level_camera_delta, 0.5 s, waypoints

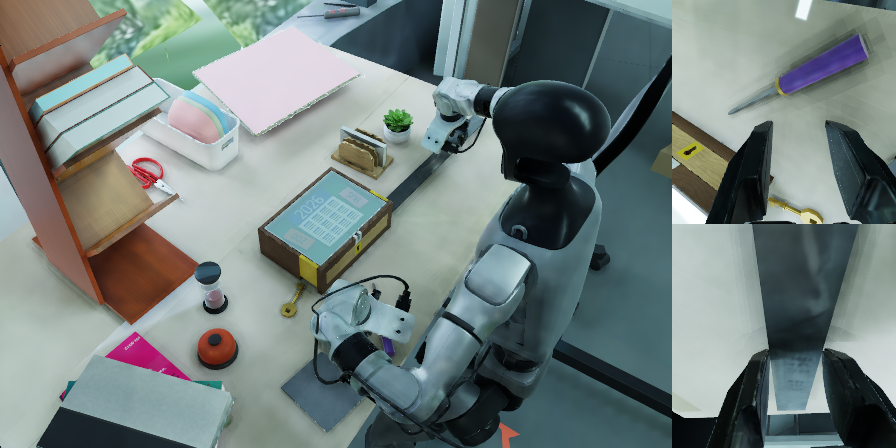R 271 991 1100, 21 95 24, -77 1 63, 33. L 62 958 596, 26 90 36, -35 44 -83, 33. Camera 1012, 0 76 65, 100 0 0

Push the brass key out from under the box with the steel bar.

R556500494507499493467 L515503498493563535499
